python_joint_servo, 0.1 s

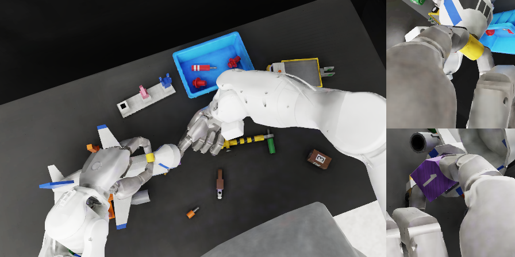R joints 87 -11 -44 52 28 36 -30, 376 53 90, -61 80 -1, 0 2 100, 26, tips -41 -82 195, -39 -118 196, -19 -80 96, 0 -82 92, 20 -87 81. L joints 8 -45 75 114 -114 27 0, 384 115 184, -4 -64 -77, 100 -6 0, 15, tips -39 89 192, -39 112 195, -17 78 100, 1 80 93, 21 83 84. Camera 256 60 998, 19 -7 -98, -35 -94 0
right.servo_j([1.511, -0.185, -0.771, 0.912, 0.497, 0.627, -0.516])
right.gripper.move(0.026)
right.move_thumb(-0.041, -0.082, 0.195)
right.move_index(-0.039, -0.118, 0.196)
right.move_middle(-0.019, -0.080, 0.096)
right.move_ring(0.000, -0.082, 0.092)
right.move_little(0.020, -0.087, 0.081)
left.servo_j([0.133, -0.782, 1.307, 1.998, -1.989, 0.475, 0.008])
left.gripper.move(0.015)
left.move_thumb(-0.039, 0.089, 0.192)
left.move_index(-0.039, 0.112, 0.195)
left.move_middle(-0.017, 0.078, 0.100)
left.move_ring(0.001, 0.080, 0.093)
left.move_little(0.021, 0.083, 0.084)

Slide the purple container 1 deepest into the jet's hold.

right.servo_j([1.511, -0.176, -0.773, 0.907, 0.504, 0.627, -0.516])
right.gripper.move(0.000)
right.move_little(0.020, -0.088, 0.081)
left.gripper.move(0.010)
